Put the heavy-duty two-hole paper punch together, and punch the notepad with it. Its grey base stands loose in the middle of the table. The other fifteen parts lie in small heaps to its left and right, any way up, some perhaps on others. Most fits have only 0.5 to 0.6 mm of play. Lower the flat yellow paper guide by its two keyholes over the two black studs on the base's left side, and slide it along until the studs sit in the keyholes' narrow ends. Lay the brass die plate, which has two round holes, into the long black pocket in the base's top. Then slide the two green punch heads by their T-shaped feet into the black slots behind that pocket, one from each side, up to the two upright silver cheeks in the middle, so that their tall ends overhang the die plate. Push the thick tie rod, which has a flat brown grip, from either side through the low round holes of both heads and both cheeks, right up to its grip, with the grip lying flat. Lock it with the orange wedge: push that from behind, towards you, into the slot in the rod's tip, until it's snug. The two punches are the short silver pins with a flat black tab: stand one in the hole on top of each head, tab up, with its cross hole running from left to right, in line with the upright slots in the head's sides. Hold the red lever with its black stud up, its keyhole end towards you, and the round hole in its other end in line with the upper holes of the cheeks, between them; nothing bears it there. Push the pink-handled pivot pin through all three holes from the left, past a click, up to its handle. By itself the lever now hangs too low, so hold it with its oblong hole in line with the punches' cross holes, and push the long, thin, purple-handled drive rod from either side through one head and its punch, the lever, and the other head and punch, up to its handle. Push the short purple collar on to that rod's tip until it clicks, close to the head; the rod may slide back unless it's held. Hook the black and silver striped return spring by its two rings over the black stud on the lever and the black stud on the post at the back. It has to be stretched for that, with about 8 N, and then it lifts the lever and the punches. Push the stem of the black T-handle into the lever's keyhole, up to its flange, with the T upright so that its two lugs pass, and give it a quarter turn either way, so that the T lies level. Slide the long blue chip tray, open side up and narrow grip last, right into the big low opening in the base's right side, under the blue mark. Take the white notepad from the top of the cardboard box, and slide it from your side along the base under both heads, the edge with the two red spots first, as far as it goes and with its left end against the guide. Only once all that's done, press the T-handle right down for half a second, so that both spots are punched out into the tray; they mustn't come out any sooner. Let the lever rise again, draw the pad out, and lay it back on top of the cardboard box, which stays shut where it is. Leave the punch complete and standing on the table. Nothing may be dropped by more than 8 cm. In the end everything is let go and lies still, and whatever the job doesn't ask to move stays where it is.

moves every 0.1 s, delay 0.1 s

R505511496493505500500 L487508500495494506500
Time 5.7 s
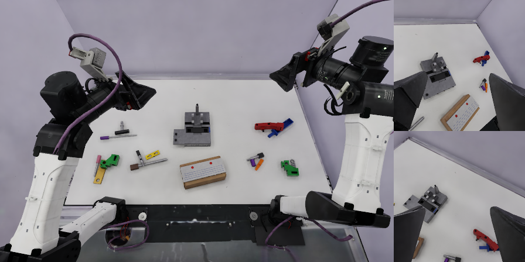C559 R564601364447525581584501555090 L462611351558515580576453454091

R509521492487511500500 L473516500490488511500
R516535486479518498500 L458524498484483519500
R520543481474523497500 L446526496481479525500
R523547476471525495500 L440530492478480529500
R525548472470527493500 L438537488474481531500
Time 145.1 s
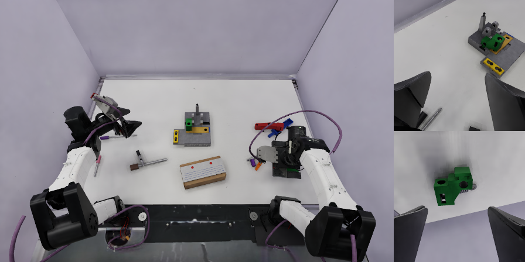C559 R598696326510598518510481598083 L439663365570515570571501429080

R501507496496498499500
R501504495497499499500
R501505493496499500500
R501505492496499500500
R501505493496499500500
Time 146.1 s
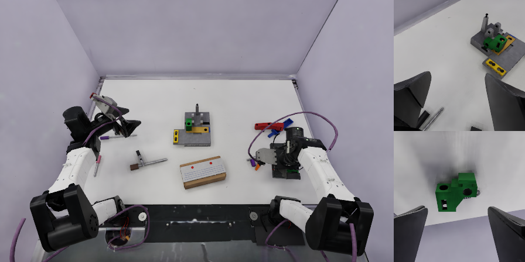C559 R598699326510598515507484598083 L438662365569515571572502430080

hold
hold
hold
hold
hold
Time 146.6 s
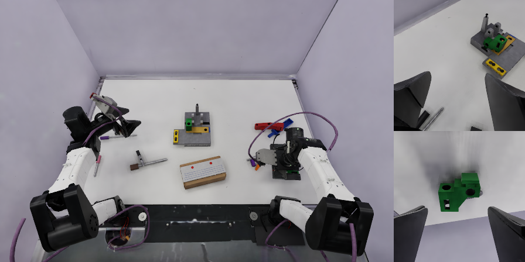C559 R598699325510599514507485599083 L438662365569515571572502430080

hold
R504508503500501499500
R507515504500501498500
R508518504
R507518506
R507513510504499498500
R506512511504499498500
R505508510504499499500
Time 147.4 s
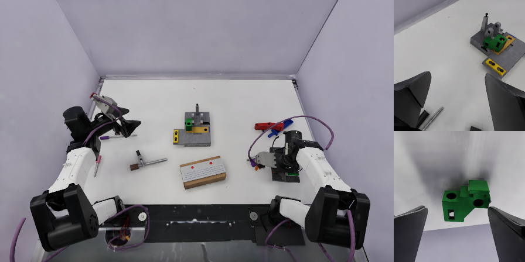C559 R600705323511599510508489599083 L438663365569515571572501430080

R504507509504499499500
R504507508504500499500
R503509507
R503511505
R502510504
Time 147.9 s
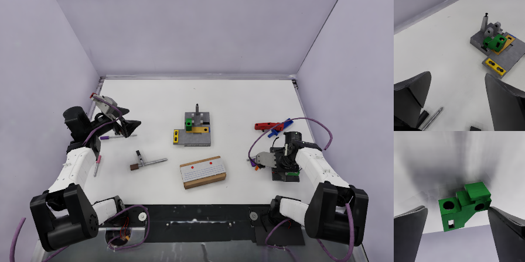C559 R602708325513598513508486599083 L438663365569515571572501430080

R501507503
R500506501
R499505500
R498505499
R498504499
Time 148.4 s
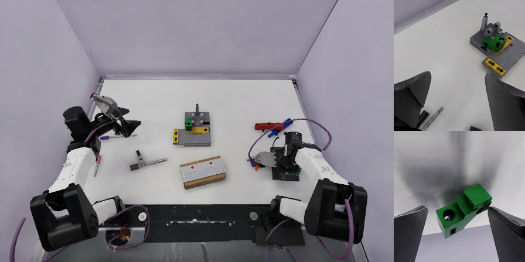C559 R603709327514598514508485599083 L438663365569515571572501430080

R498504499
R498504499
R498503499
R499499502
R499498504
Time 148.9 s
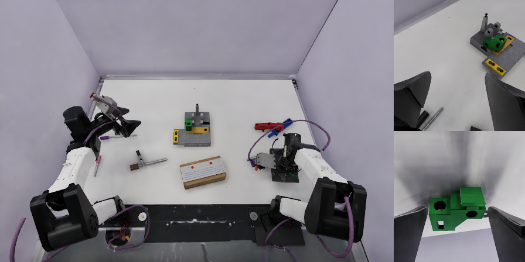C559 R603711325513598512507487599083 L438663365569515571572501430080

R499498503
R500498503
R500498503
R500497502
R500498502
R500498502
R501498502
R501498502
R500498502
R500498502
R500498502
R501498502
R501498502
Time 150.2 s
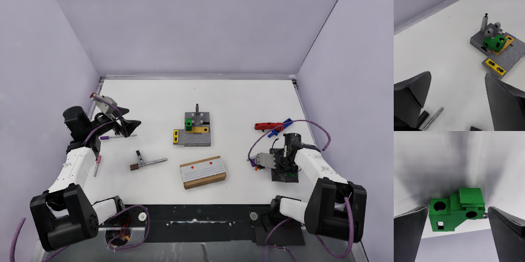C559 R602711326512598513507486599083 L438663365569515571572501430080

R500498502
R500499502
R500499501500500500460
R501499501500500500460
R501499501500500500460
R500499501500500500460
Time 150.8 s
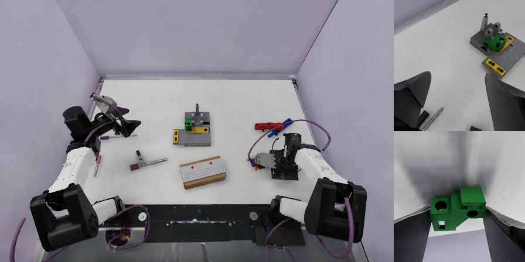C559 R602710326512598513507486599067 L438663365569515571572501430080

R500499501500500500460
R500500500500500500460
hold
hold
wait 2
R499486493498500501490 L500502499500500501464
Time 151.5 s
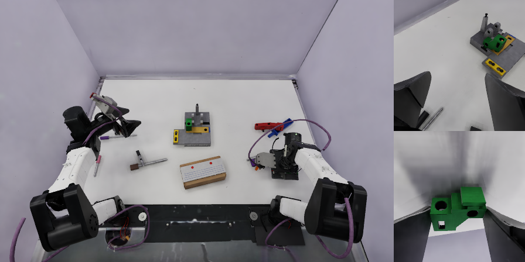C559 R602710326512598513507486599067 L438663365569515571572501430080

R497471486497501501490 L500504498500501502464
R486464493497504506490 L515509489504504514474
R475466500498507510490 L531514480508508526500
R459470515499515516490 L542509470514511536500
R446472525500521520490 L544503464520513541500
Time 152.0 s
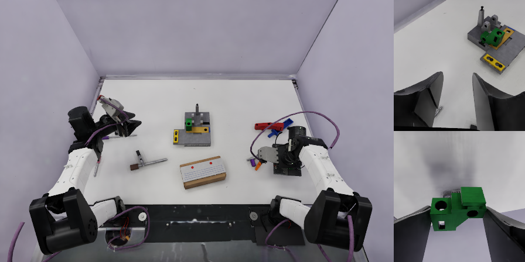C559 R599699328509598516511483598067 L444664362571521567566511426044

R437470532500526522490 L535494466525512542500
R433468533500528523490 L530488470528511542500
R428470527497529524490 L527489472529511541500
R425472522495529524490 L525492472529511540500
R421475516491528524490 L522497471529511539500
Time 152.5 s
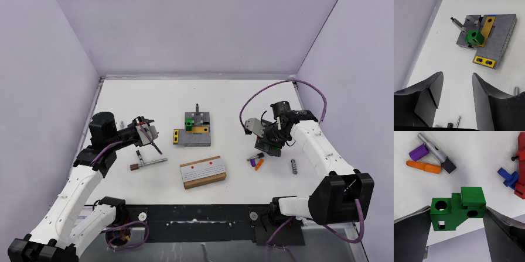C559 R576685344489597521535484592067 L465657347575532558531560426044

R418477512489526524490 L520498472530510538500
R416479507487525524490 L519495474532511537500
R414480503485524524490 L518491475534511535500
R413482496483523523490 L520494478534512534500
R412482492481522522490 L523498480533513534500
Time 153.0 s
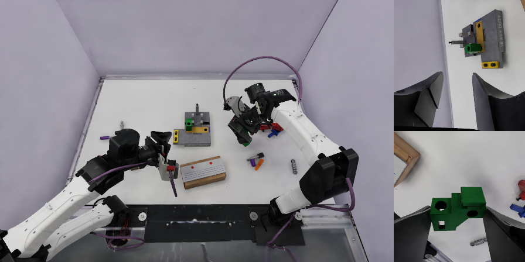C559 R546676350469593518558503581067 L480656332575543551484586451044

R410483489480521521490 L525495482532512527500
R408482488480519522490 L527489484530512520500
R411483483479517520490 L522499495523507512500
R416484479479516518490 L519509504517503507500
R434487487484513514490 L516516518510498502500
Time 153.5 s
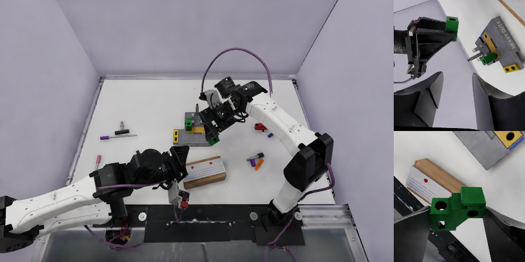C559 R514670346453588507569531565067 L493656321574549547451586486044

R450491496489512510490 L514523524505496500500
R470494503494509507490 L509519524503495498500
R482496505497506505490 L507511522503495495500
R488497505499503505490 L504504514504496494500
R490496505500502505490 L502501508503498495500
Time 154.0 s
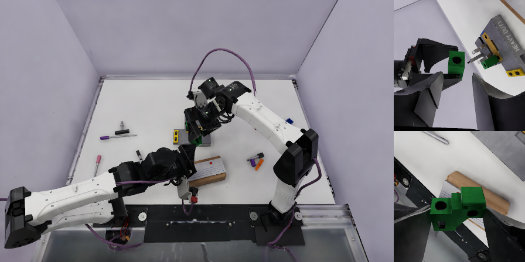C559 R501668343448586503573543554067 L498664327571550551449585488044

R490497505500501505490 L500501505503498497500
R490497505501501505490 L499501505502498498500
R491497504501500504490 L498503504
R493498503501500503490 L497504504
R496499502 L497504504
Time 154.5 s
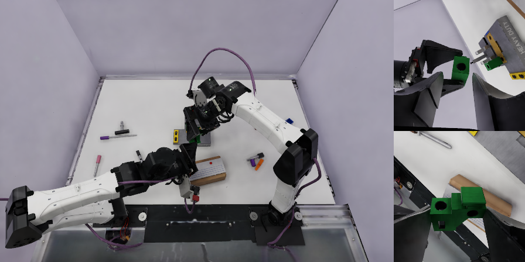C559 R500668344446584504573545552067 L499663328572547552452587489044

L497503503
L498500503
L499498502
hold
hold
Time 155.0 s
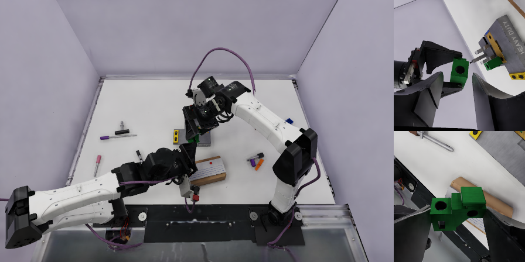C559 R499668345445583504572545552067 L499664329572546553453587489044

hold
hold
L499503504501504505500
L498505508502507510500
L500507511503508512500
L505508508502510513500
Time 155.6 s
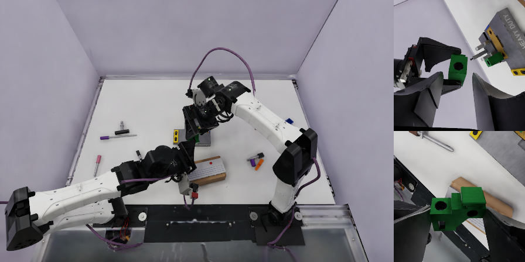C559 R499668345445583504572545552067 L497665332570547554449585491044

L512504504501510508500
L514502503500508504500
L514501501499506502500
L511499500499504500500
L511498500499503499500
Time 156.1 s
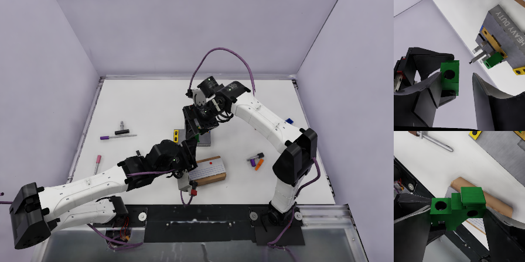C559 R499668345445583504572545552067 L499669335568553551440580496045

L511498501499503499500
L512499502499503499500
L512499502499503499500
L510497501
L508495500
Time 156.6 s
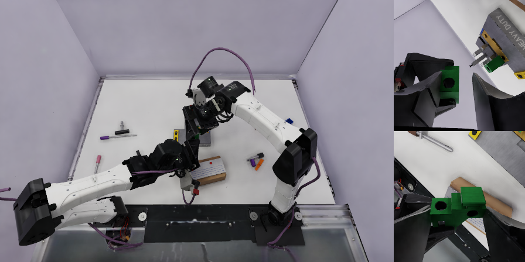C559 R499668345445583504572545552067 L501670336568553550440580497045

L507494499
L506494499
L506494499
L506494499
L505494499
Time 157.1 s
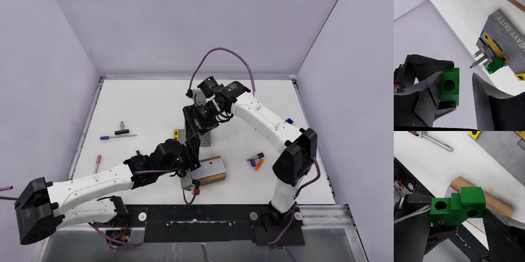C559 R499668345445583504572545552067 L501671336568553550440580497045

L503495499
L501498499
hold
hold
hold
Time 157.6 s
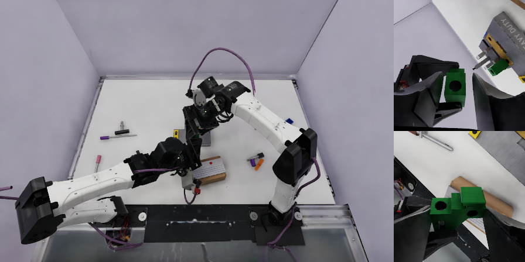C559 R499668345445583504572545552067 L503669336570553548441580497045

hold
hold
L500499500500499499460
L500499500500499499460
L500499500500499499468
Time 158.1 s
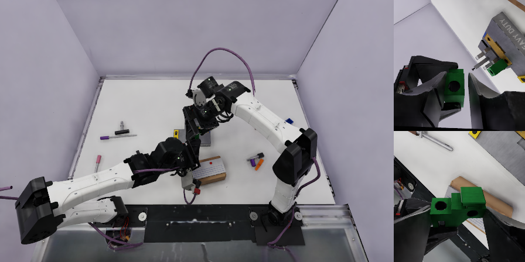C559 R499668345445583504572545552067 L503669336570553548440580497029

L499500500500499500475
L499500500500499500475
L499500500500499500475
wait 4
R500500500500500500514
R500500500500500500510
R500500500500500500510
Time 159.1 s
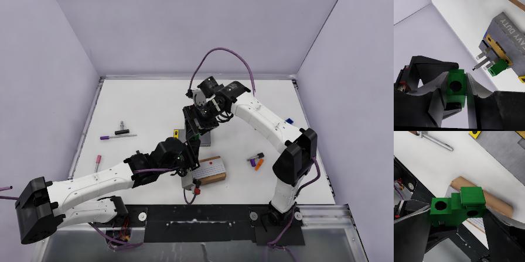C559 R499668345445583504572545552072 L503670336569554548440580497026

L501498501
R513493499499500499500 L502495501
R524485497498499498500 L503495501503501499490
R523477497499499498500 L503495501503502499490
R519472497501500499500 L503495501502502499490
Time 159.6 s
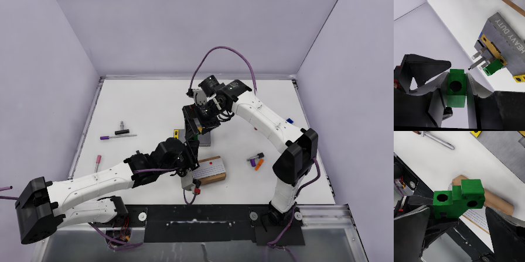C559 R500666345445583503572546552077 L502671336568555548440580494026

R512480495 L502495501
R508490492 L503495501
R507498493 L503495500
R506501495 L503496500
R505501496 L502497500
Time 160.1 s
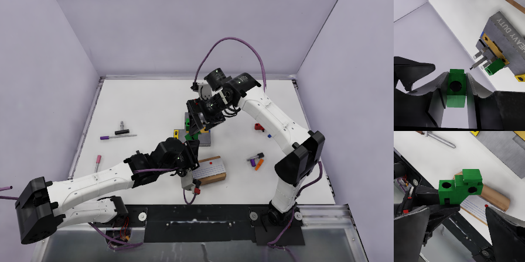C559 R503659345444583505572546552077 L502670336569554548440580496026

R505501497 L502498500
R504501497 L501498500
R503500498 L501499500
R502500499
hold
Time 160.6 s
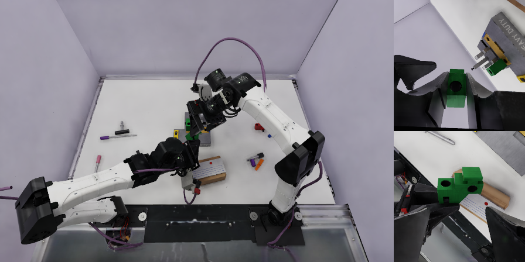C559 R504660344445583503572545552077 L502670336569554548440580497026

hold
hold
hold
R510499515511499510500 L500499500
R519497530521497520500
R541496539532499526500
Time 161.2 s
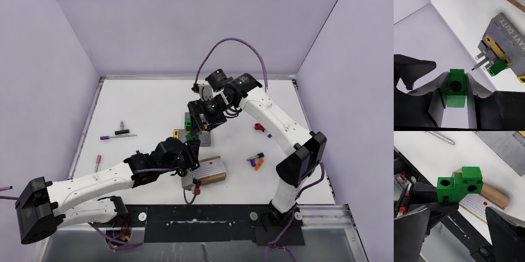C559 R506660344443582505571546554077 L503669335570554548440580497026

R552487548540500530500
R558486546546500527500
R559486544549499523500
R559489540550499516500
R559490536551499511500
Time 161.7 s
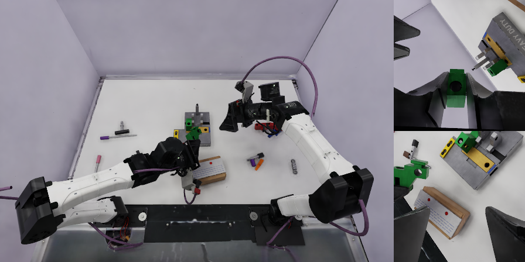C559 R533662355427556539565540564077 L503669336570554548441580497026

R559491531550499505500 L506493513497488491490
R559492526549500500500 L511486526494476482490
R551496520539502498500 L518483538491467474490
R543500514528503498500 L522482544490463469490
R524498509518500499500 L522484543490463466490
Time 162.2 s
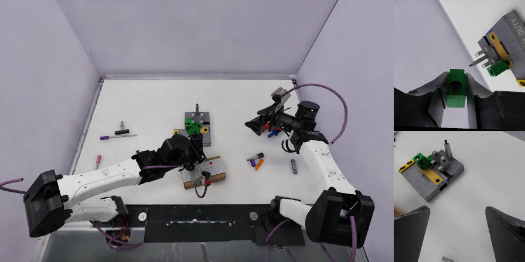C559 R559664364430527567571510570077 L506667342566549557452586482026

R510496506512498499500 L522486541490463464490
R500496504508497499500 L521489538491465462490
R498500503504497500500 L521492535491466460490
R498503502 L520497532492467459490
R499505501 L519500530493468458490
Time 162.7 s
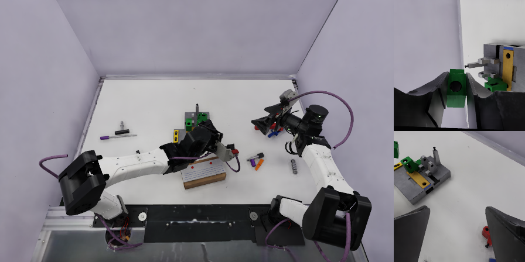C559 R563662365432519570572500570077 L516666357554534577497592461026

R499506501 L520504527494469457490
R499507501 L519506525494471456490
R500506502 L518510522495472455490
R500505502 L517512520496473454490
R501503501 L516515518497474453490
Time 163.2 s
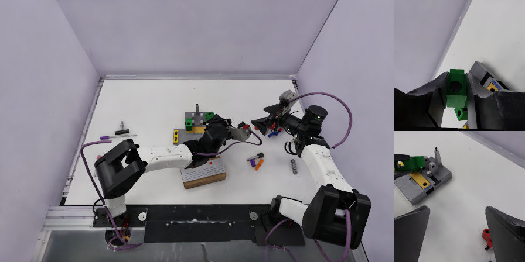C559 R563662366430518569570499571077 L525670368537520591549578463026

L516518516498475453490
L515521513499476453490
L514523511500477452490
L512526509501478453490
L511529507502479454490
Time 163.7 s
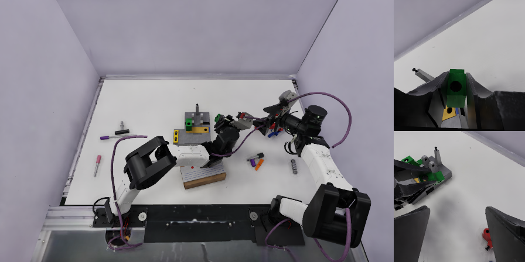C559 R563663366430518569570500571077 L533679375518507598589542481026

L506528505502483460490
L503526503502487466490
L483513506502491477490
L466500511502494485490
L463502507500496492490
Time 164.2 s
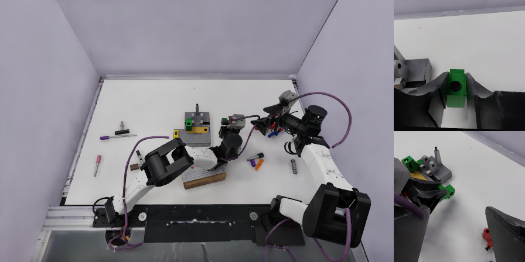C559 R563663366430518569570500571077 L535689377503501600600505497026

L462510503499496498490
L475501501499497498490
L488493497500499497490
L494489496501500497490
L494488496501500497490
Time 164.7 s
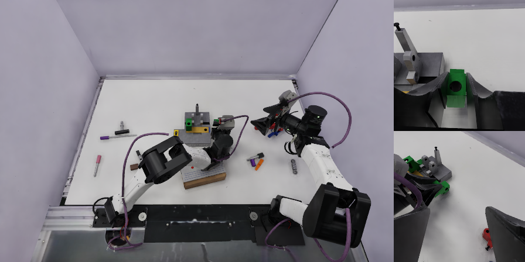C559 R563663366430519569570500571077 L526694379498502600600504502026

L494489496
L494490496
L495491497
L497493498
L499498499
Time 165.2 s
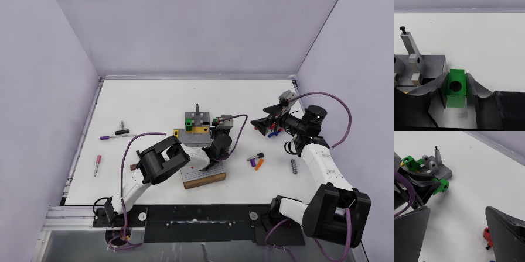C559 R563663366430519569570500571077 L525691378498501600600502502026

L499503499
L500506500
L500506500
L500504500
L500504500
L500504500
L500504500
L500504500
L500504500
L500504500
L500504500
L500504500
L500504500
L500503500
L500503500
L500503500
L497503500500500500490
L494502499501500499490
L491502499
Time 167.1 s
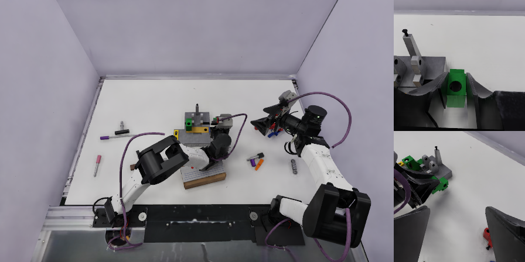C559 R563663366430519569570500571077 L525690378498501600600501502026

L492500499501500498490
L495496501502500497490
L497492503502500496490
L497491503502500496490
L497492503502500497490
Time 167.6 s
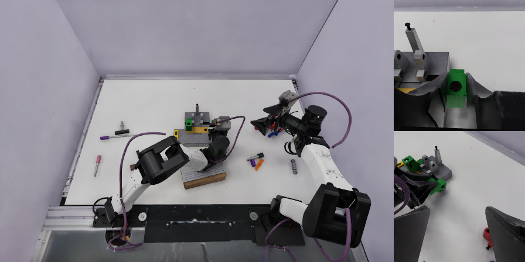C559 R563663366430519569570500571077 L523693377498502600600502502026

L496492503502500497490
L497492503502500497490
L498492502502500497490
L499492501
L500493500
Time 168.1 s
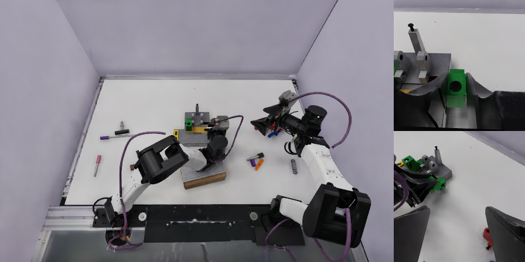C559 R563663366430519569570500571077 L522692378498500600600500502026

L501495500
L501495500
L501495500
L500495500
L500495500
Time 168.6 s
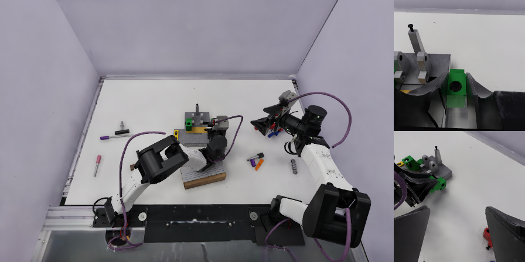C559 R563663366430519569570500571077 L522692378498500600600499502026

L500497500
hold
hold
L500502500
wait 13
L499501500
hold
L498501500
L498501500
L498501500
L497501500
L497501500
L497501500
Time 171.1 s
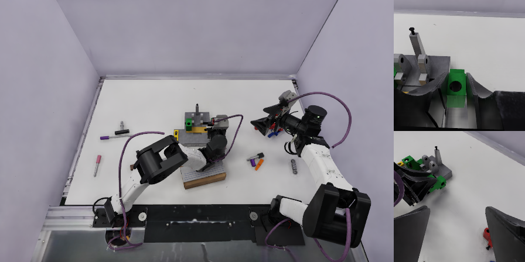C559 R563663366430519569570500571077 L522691378498500600600499502026

L498499500
L499497500
L499497500
L499496500
L499496500
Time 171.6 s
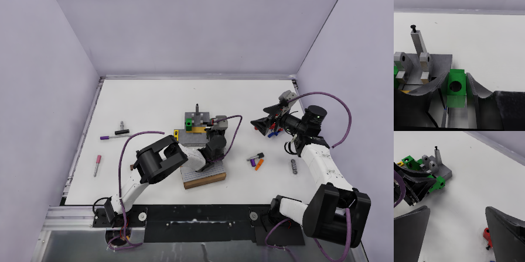C559 R563663366430519569570500571077 L521692378498500600600500502026

L499495500
L498495500
L498495500
L498495501
L496497501
L494499501
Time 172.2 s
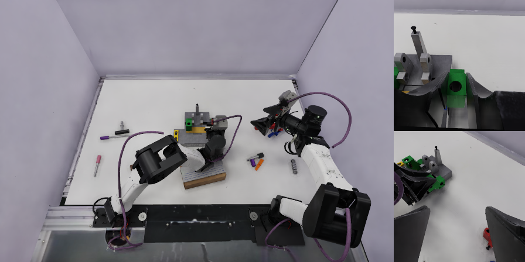C559 R563663366430519569570500571077 L521691378499500600600499501026

L493502500
L492502500
L493502500
L493502500
L494502500
